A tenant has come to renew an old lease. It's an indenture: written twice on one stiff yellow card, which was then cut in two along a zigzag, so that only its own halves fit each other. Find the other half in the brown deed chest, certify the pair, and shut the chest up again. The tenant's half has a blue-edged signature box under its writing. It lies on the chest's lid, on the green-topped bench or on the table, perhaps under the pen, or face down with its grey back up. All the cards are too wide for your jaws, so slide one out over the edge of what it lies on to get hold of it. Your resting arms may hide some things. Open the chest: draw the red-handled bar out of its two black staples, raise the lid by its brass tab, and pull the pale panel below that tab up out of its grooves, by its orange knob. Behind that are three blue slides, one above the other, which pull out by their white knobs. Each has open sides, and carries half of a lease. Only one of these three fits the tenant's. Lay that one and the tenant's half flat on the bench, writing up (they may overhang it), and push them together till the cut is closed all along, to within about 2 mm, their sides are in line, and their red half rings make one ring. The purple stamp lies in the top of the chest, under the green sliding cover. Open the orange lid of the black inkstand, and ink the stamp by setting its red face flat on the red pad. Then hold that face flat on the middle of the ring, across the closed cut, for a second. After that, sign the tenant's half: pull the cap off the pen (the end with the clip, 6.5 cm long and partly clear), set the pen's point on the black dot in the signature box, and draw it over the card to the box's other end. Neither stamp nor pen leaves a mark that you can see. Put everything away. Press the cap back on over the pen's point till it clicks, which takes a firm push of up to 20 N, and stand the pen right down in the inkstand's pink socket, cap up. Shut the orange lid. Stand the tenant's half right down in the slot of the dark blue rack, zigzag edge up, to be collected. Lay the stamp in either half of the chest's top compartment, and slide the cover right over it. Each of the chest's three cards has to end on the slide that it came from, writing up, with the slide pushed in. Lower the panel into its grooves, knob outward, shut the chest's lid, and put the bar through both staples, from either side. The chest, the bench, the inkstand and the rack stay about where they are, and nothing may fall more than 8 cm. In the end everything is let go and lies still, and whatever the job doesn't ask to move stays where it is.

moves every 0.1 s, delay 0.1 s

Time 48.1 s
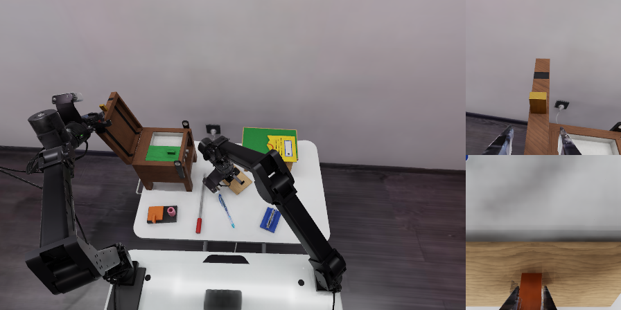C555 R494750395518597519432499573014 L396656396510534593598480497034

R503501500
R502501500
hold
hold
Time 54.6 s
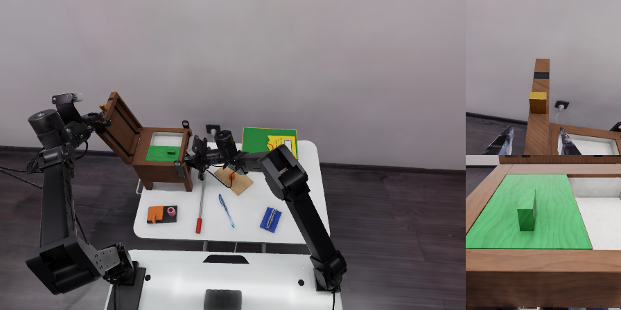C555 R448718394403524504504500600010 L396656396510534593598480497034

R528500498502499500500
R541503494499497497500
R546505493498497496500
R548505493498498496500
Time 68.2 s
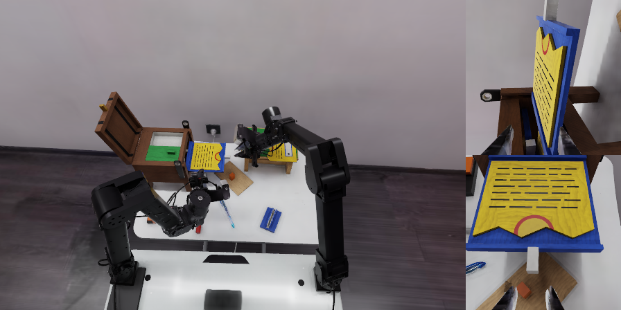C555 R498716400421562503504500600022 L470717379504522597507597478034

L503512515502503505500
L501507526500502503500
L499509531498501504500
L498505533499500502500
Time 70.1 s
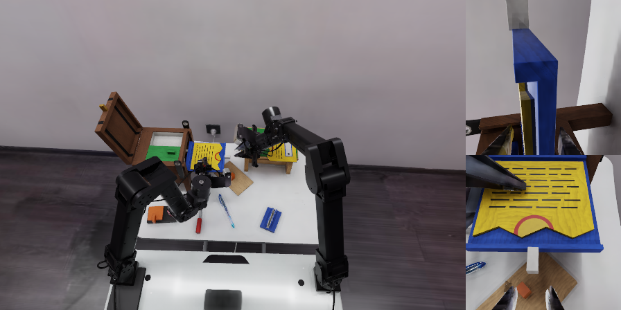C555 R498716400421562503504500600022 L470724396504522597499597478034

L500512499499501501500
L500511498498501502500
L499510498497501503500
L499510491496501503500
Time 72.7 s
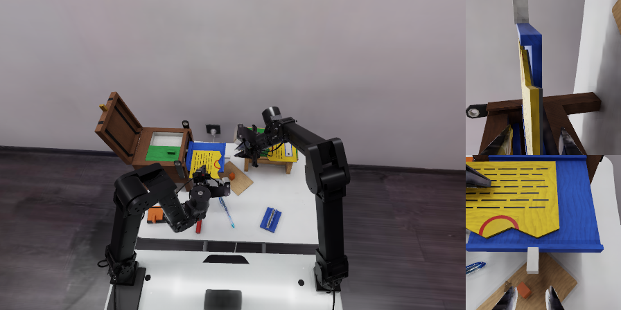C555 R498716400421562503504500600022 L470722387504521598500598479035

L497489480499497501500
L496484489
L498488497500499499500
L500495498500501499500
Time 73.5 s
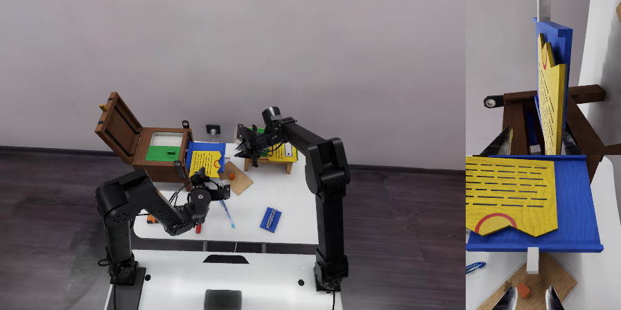C555 R498716400421562503504500600022 L470716381504522598499598478028

L500500500500499500480
hold
hold
hold
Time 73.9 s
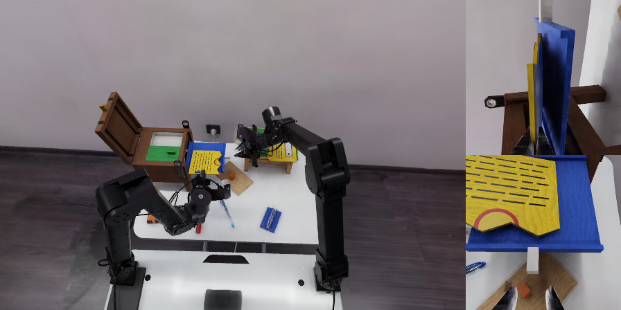C555 R498716400421562503504500600022 L470716381503521598500598479004

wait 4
R513497494500508500500 L500491500
R525495487501517499500 L501482501500500502498
R535491481501525499500 L508480505
R541489481501529499500 L516483508502500501498
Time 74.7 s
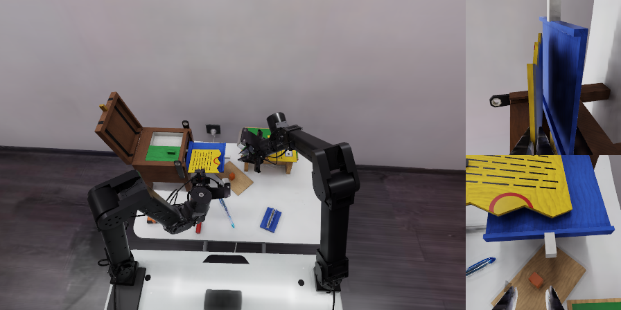C555 R504715394423562512516501599022 L470712381503522598499598478004

R547488475500532500500 L528490513505500499498
R552487472500535500500 L537494518508500497498
R555490467497537499500 L549500523509501497498
R556493464495537498500 L557501527510501497498
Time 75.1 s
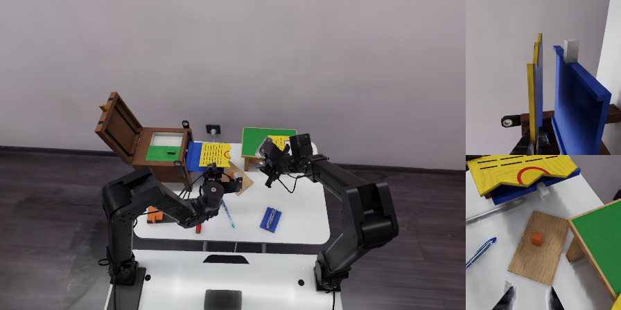C555 R522710381434563541553500585022 L482711387503517599500599483004

R556495463495537498500 L560503527509502498498
R557494464495537498500 L558503526509502499498
R558493463496538498500 L548501521507502499498
R560493461496538498500 L539501517506502500498
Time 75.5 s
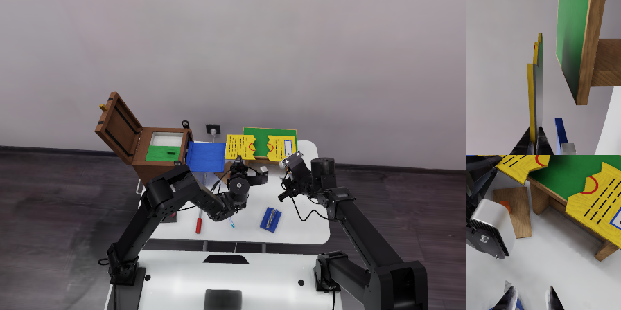C555 R542705366459565564584500554022 L504715396505507600501600493004

R559495460495538498500 L526503511504502499498
R558495460495537498500 L517508507503501499498
R547495468496530499500 L509514503
R537493476498523500500 L505517501501501500498
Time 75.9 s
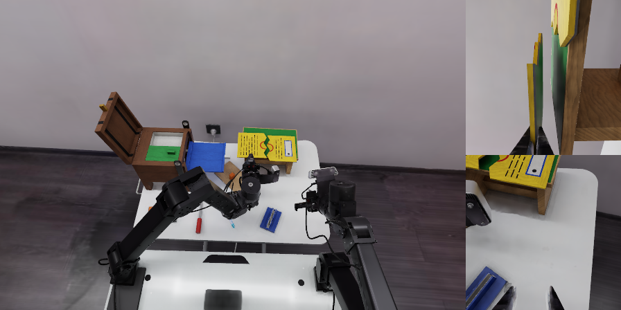C555 R562700351491567574599500512022 L513719400506504600500600496004

R520495488499513500500 L502509500
R509498496499506499500 L502502500
R504500500
R503499501
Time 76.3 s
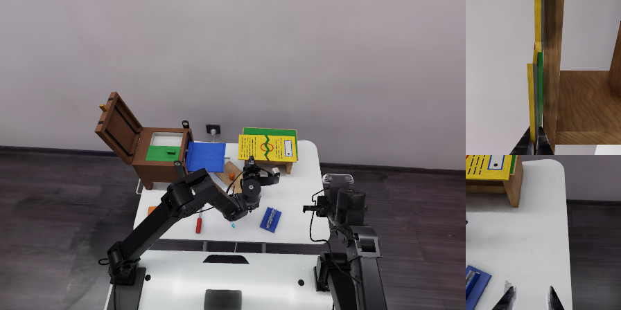C555 R568699346502567574600501497022 L513722400505503600501600497004

R503499501 L501502500
R503499501
R503499501
hold
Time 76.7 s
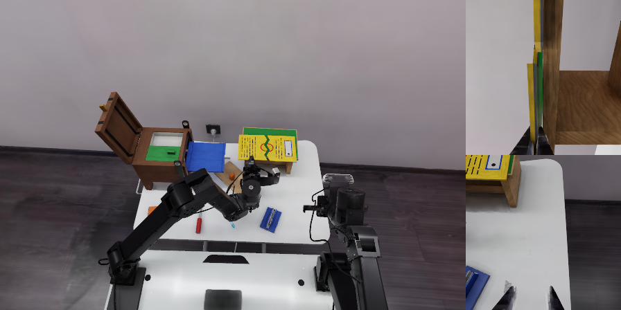C555 R569699346503568574600500496022 L513722400505503600501600497004

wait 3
L503500500
L505500500
L507500500
L508500499500502500498
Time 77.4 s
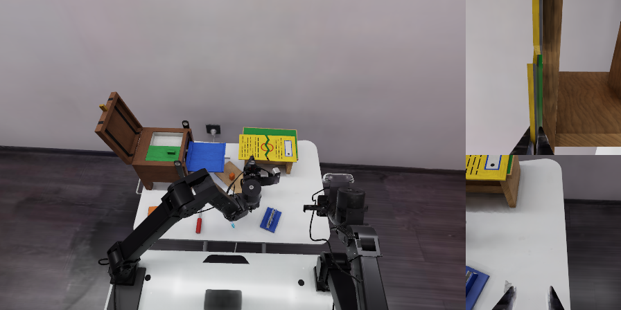C555 R569699346503568574600500496022 L514722400505503600501600497004

L508500498
L509499498
L508499498
L506499497
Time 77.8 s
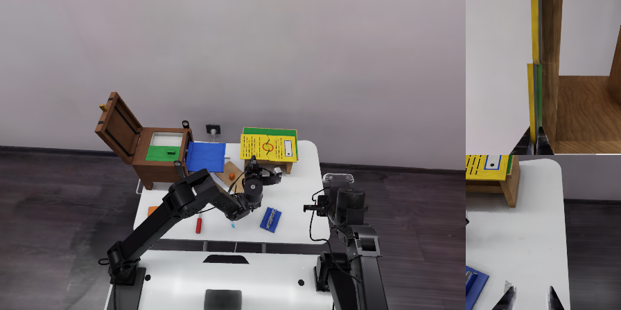C555 R569699346503568574600500496022 L515722401506503600501600497004

L504499498
L504499498
L504499498
L504499498
L504500498
L503500498
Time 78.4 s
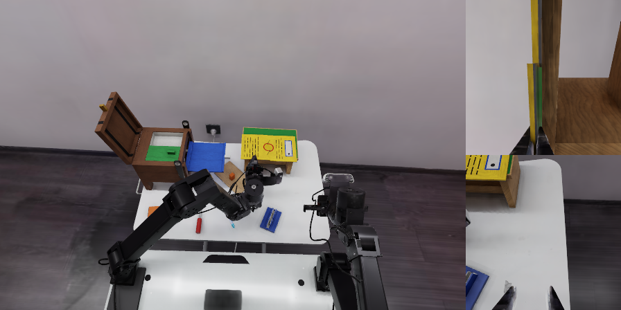C555 R569699346503568574600500496022 L516722401507503600501600497004

hold
hold
hold
L501499499500499500498
L501499498500497500498
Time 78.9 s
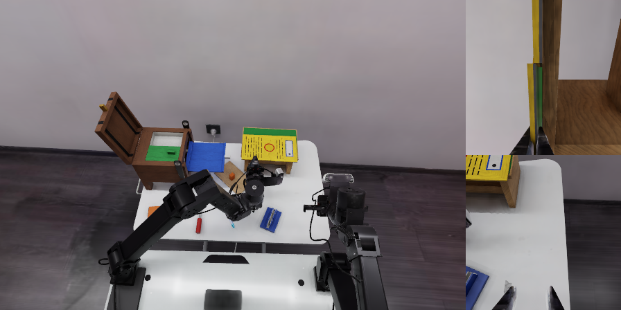C555 R569699346503568574600500496022 L517722400507503600501600497004

L501499498500495500498
L499499498500494500498
L498499499500495500498
L498499500500496500498
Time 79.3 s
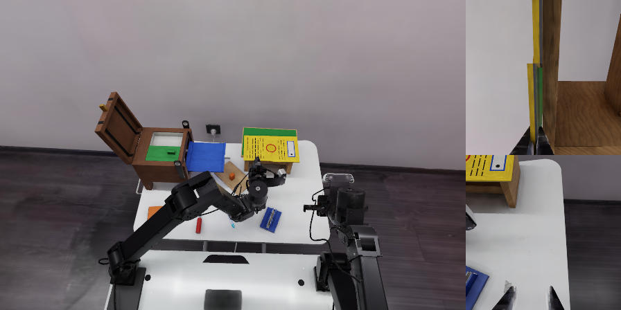C555 R569699346503568574600500496022 L519722399505503600501600497004

L500499501
L500499501
hold
L498499501
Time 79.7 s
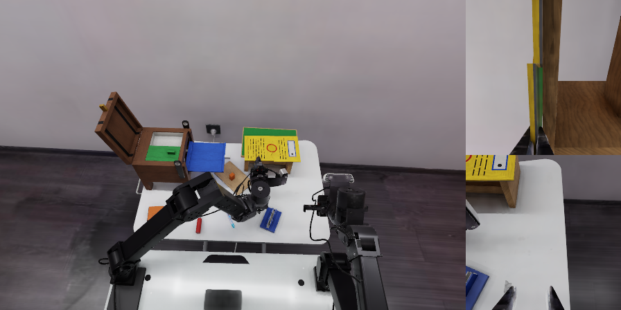C555 R569699346503568574600500496022 L519722399503503600501600497004

L498499501
L498499501
L498499501
L498499501
L498499501
L498499501
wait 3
L499499500500500500528
L499498500500500500528
L499498501500500500520
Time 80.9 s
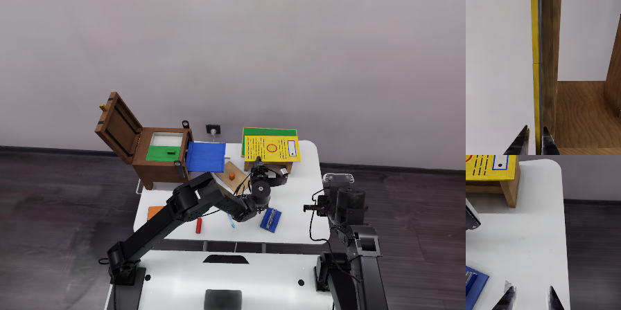C555 R569699346503568574600500496022 L520722399503503600500600497019

L499497501
L500497500
L501497499
L501496500
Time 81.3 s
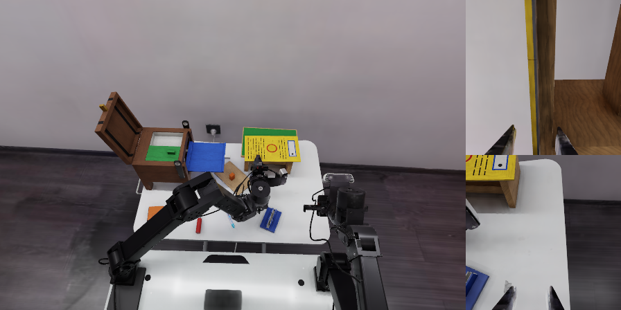C555 R569699346503568574600500496022 L519722399502503600500600497030

L501496499
L499496493501499498500
L498496486501498497500
L499497482501499498500
L500496482
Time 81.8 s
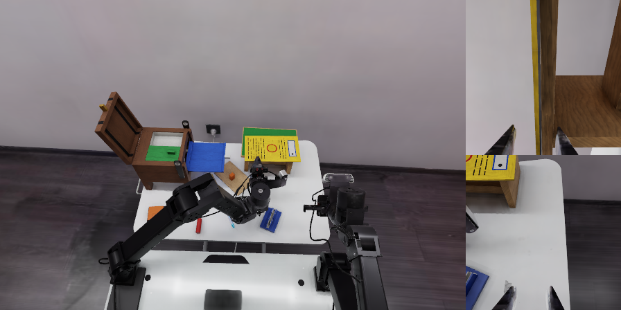C555 R569699346503568574600500496022 L519722396501503600500600497030

L492500480498497497494
L485505476495495496494
L477506477493492491500
L472507480492490488500
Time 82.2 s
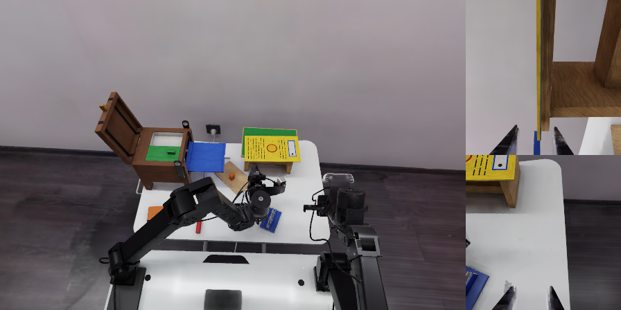C555 R569699346503568574600500496022 L515722388498507600503600493025

L471505486493490487500
L473506488493491488500
L477507489494492490500
L479507489494493491500
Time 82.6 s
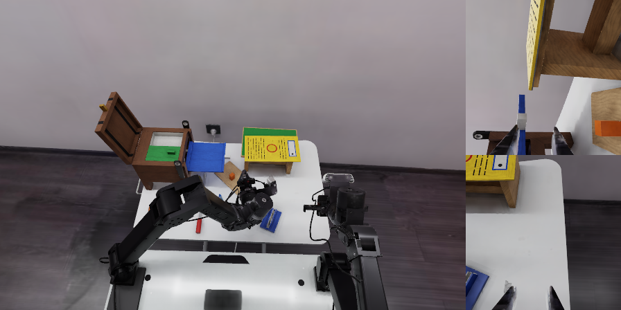C555 R569699346503568574600500496022 L505723383489517598518597485025

L480508488493494491500
L479508489492494490500
L477509488492493489500
L474509487492491489500
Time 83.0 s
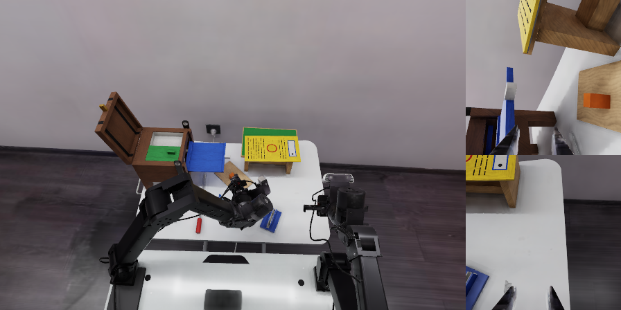C555 R569699346503568574600500496022 L498725379484528595531593478025

L467509484490489488500
L461509481489487486500
L449511475486482481500
L440513470483479477500
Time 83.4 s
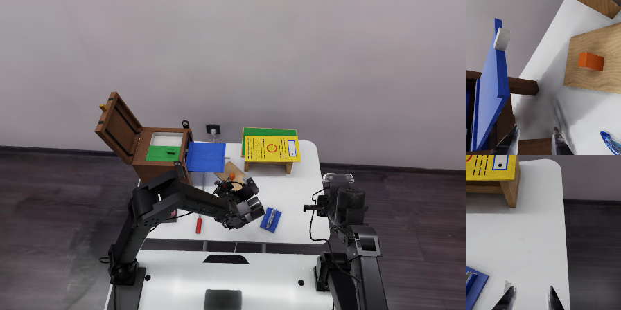C555 R569699346503568574600500496022 L486727373477543587549583472025

L434513467481477475500
L435513467481476475500
L438514467481477474500
L441514468481477473500
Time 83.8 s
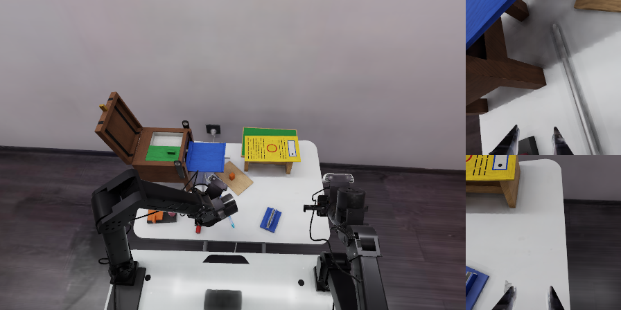C555 R569699346503568574600500496022 L462730362473570566579555474025

L441513467481478475500
L441512465480480476500
L448511467481483479500
L456510471483486481500
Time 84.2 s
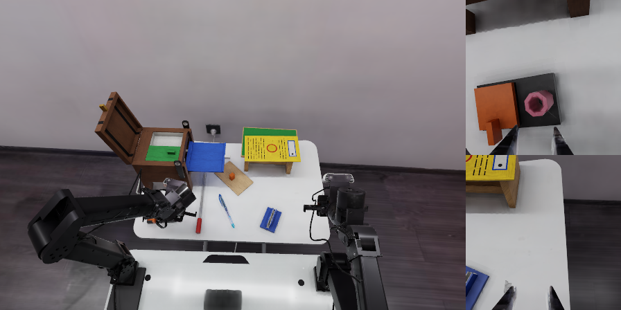C555 R569699346503568574600500496022 L439733351485590541598520492025

L464508478487489485500
L469507483490491488500
L483505489493496493500
L495503493496500497500
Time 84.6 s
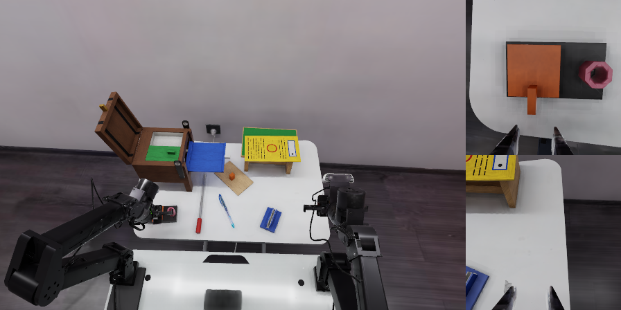C555 R569699346503568574600500496022 L425735345497596528600500508025

L500502496497502500500
L500502496
L499503496
L499502497
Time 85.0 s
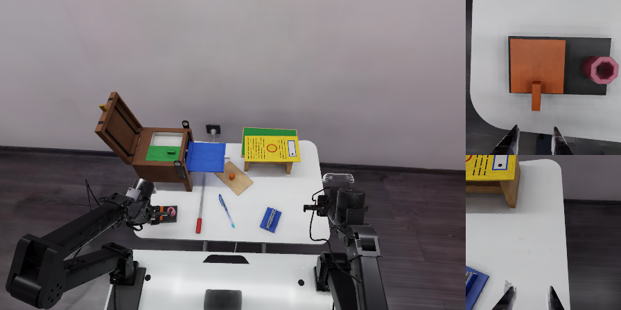C555 R569699346503568574600500496022 L425735344499597526600499507025

L499501498
hold
hold
hold
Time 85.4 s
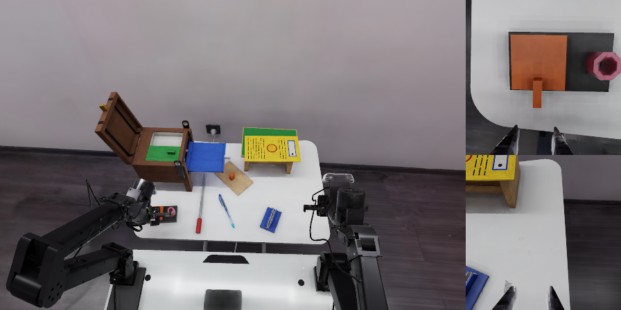C555 R569699346503568574600500496022 L425736343499597525600500507025

hold
L501511505501500499500
L502522510502501498500
L502527512503501498500
L501525513503501499500
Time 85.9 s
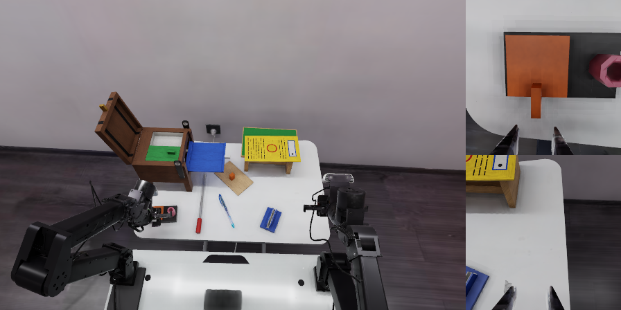C555 R569699346503568574600500496022 L425741344499597524600499507025

L499515508
L499506502501500501500
hold
hold
